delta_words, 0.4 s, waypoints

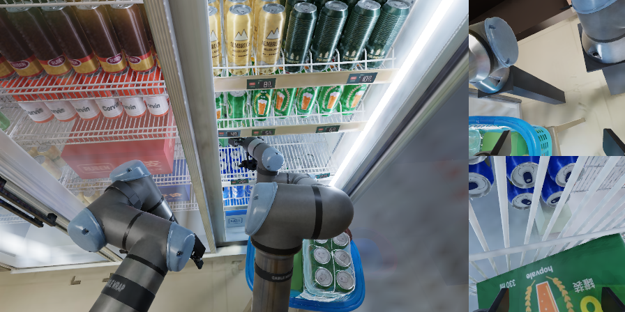R 26 848 746, -37 49 79, -93 -26 -27, 88. L -126 707 156, 34 82 -45, -90 42 9, 87. Camera 890, 0 80 60, 100 0 0

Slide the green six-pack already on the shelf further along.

R left 3 up 1 away 5 tipaway 0 L right 1 down 1 near 1 tipaway 0
